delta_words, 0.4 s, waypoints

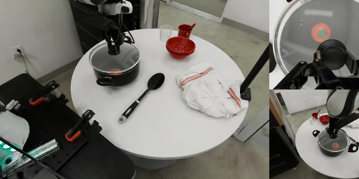R -105 458 652, -1 100 -2, -79 1 62, 45. Camera 628, -1 76 65, 100 2 0

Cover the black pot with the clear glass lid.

R right 2 down 14 away 6 tipaway 1 close 40
